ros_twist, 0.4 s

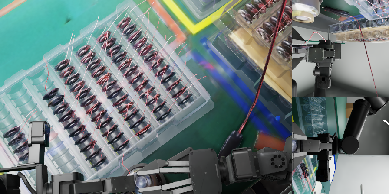R 222 5 159, 49 87 -4, 87 -49 0, 21. L 240 36 147, -50 -86 1, 1 0 100, 15. Camera 187 32 884, 21 -15 -97, -60 -80 0

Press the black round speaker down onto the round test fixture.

right_twist: {linear: {x: 0.002, y: 0.003, z: -0.007}, angular: {x: 0.01, y: -0.01, z: 0.00}}
right_gripper: {position: 0.000}
left_twist: {linear: {x: 0.020, y: 0.036, z: 0.000}, angular: {x: 0.01, y: -0.01, z: 0.00}}
left_gripper: {position: 0.016}
